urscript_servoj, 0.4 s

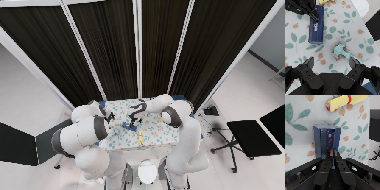R joints 3 32 34 -125 24 144 79, 377 139 56, -36 38 -85, -84 27 47, 1. L joints 13 0 5 -148 -23 131 102, 376 317 124, -14 -35 -93, -93 37 0, 85. Camera -95 15 1133, 64 -1 -77, -3 -100 -2
servoj([0.0556, 0.5604, 0.5855, -2.1752, 0.4192, 2.5087, 1.3867]) # right
rq_move(251) # right
servoj([0.2303, 0.0049, 0.0797, -2.5753, -0.3984, 2.2874, 1.7847]) # left
rq_move(1) # left

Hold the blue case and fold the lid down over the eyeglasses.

servoj([0.0711, 0.5347, 0.5892, -2.2205, 0.4255, 2.5550, 1.4090]) # right
rq_move(254) # right
servoj([0.2185, -0.0015, 0.0840, -2.5840, -0.4001, 2.2937, 1.7831]) # left
